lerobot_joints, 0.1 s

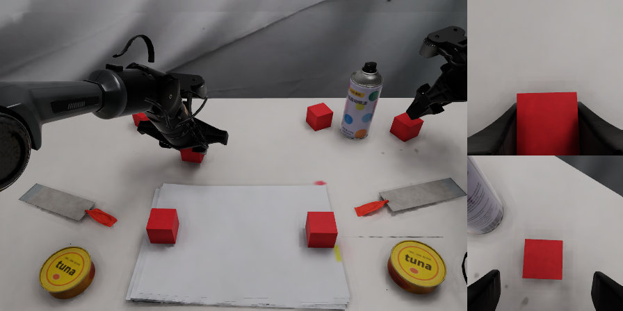R joints -14 135 -120 23 59 -52, 563 -361 86, 41 23 -88, 50 -87 0, 70. L joints -24 137 -103 6 36 -14, 522 92 35, 46 -11 -88, -23 -97 0, 40. Camera 10 -13 488, 73 4 -69, 1 -100 -4
{"right_j1.pos": -14.1, "right_j2.pos": 135.2, "right_j3.pos": -120.5, "right_j4.pos": 22.8, "right_j5.pos": 58.6, "right_j6.pos": -52.3, "right_grip.pos": 70, "left_j1.pos": -24.4, "left_j2.pos": 136.5, "left_j3.pos": -103.2, "left_j4.pos": 5.7, "left_j5.pos": 35.6, "left_j6.pos": -13.7, "left_grip.pos": 40}

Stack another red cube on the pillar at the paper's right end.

{"right_j1.pos": -13.2, "right_j2.pos": 137.9, "right_j3.pos": -120.5, "right_j4.pos": 23.0, "right_j5.pos": 55.8, "right_j6.pos": -52.1, "right_grip.pos": 70, "left_j1.pos": -25.3, "left_j2.pos": 126.3, "left_j3.pos": -95.1, "left_j4.pos": 6.5, "left_j5.pos": 38.0, "left_j6.pos": -16.1, "left_grip.pos": 0}
